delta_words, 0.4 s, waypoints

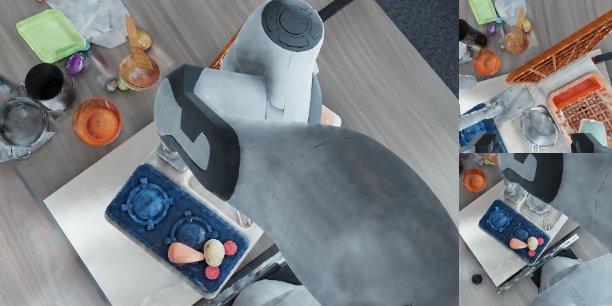R 5 861 237, -22 98 -3, 89 21 39, 58. Camera 1122, 0 98 18, 100 0 0

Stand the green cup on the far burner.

R right 107 down 109 near 9 tipaway 6 cw 9 tipright 2 open 1
